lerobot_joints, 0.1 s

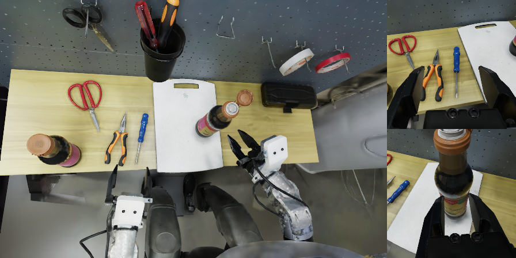R joints 3 -4 17 -36 -8 39 12, 248 -48 187, 82 37 -44, 41 -91 0, 28. L joints 25 4 11 -3 -4 -23 -20, 173 201 146, 94 -8 -33, -11 -99 -7, 65. Camera 152 201 716, 21 -25 -95, -3 -97 25
{"right_j1.pos": 3.5, "right_j2.pos": -3.9, "right_j3.pos": 16.8, "right_j4.pos": -35.8, "right_j5.pos": -8.2, "right_j6.pos": 39.3, "right_j7.pos": 11.8, "right_grip.pos": 33, "left_j1.pos": 25.3, "left_j2.pos": 4.0, "left_j3.pos": 11.1, "left_j4.pos": -2.6, "left_j5.pos": -3.6, "left_j6.pos": -23.3, "left_j7.pos": -20.0, "left_grip.pos": 79}

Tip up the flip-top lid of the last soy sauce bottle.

{"right_j1.pos": -0.2, "right_j2.pos": -5.1, "right_j3.pos": 17.2, "right_j4.pos": -49.3, "right_j5.pos": -9.2, "right_j6.pos": 58.4, "right_j7.pos": 14.9, "right_grip.pos": 0, "left_j1.pos": 19.7, "left_j2.pos": 3.2, "left_j3.pos": 19.3, "left_j4.pos": 10.6, "left_j5.pos": -12.1, "left_j6.pos": -26.6, "left_j7.pos": -16.3, "left_grip.pos": 89}
